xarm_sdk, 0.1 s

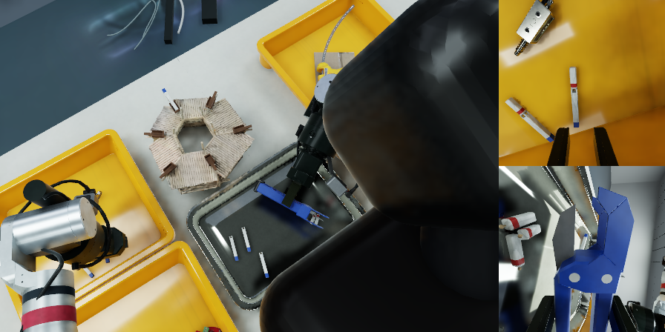R 221 -38 54, -41 84 -35, -16 32 94, 45. L 358 344 45, 0 0 -100, -37 -93 0, 19. Camera 89 156 891, 28 -19 -94, -57 -82 0
right.set_servo_cartesian([220.9, -38.0, 53.9, 110.7, 0.3, -153.9])
right.set_gripper_position(606)
left.set_servo_cartesian([357.5, 344.2, 45.2, 179.8, 0.2, -21.8])
left.set_gripper_position(262)

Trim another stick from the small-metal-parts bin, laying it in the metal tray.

right.set_servo_cartesian([221.0, -38.0, 53.8, 110.7, 0.2, -153.9])
right.set_gripper_position(578)
left.set_servo_cartesian([357.7, 353.0, 41.4, 179.8, 0.2, -21.4])
left.set_gripper_position(270)
